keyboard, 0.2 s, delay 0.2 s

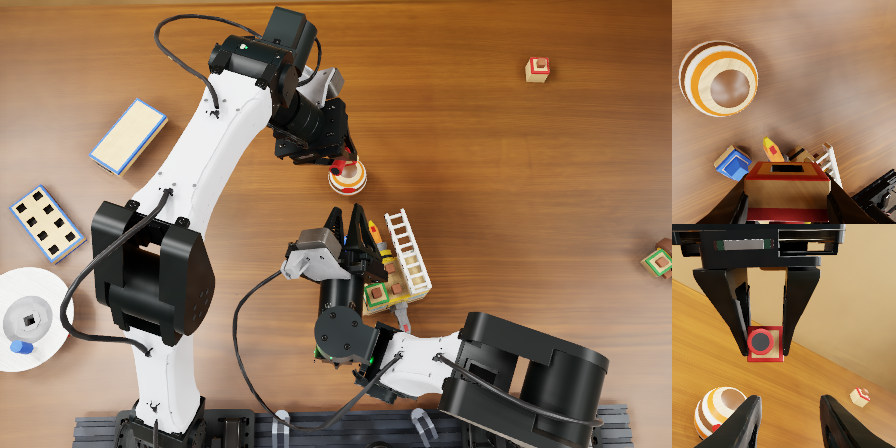R 14 732 250, 8 1 100, 85 -52 -6, 31. L 7 747 346, 53 85 -5, 85 -53 -5, 31. Camera 903, 0 95 31, 100 0 0

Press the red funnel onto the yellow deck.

R> r1 w6 x1 L> x10
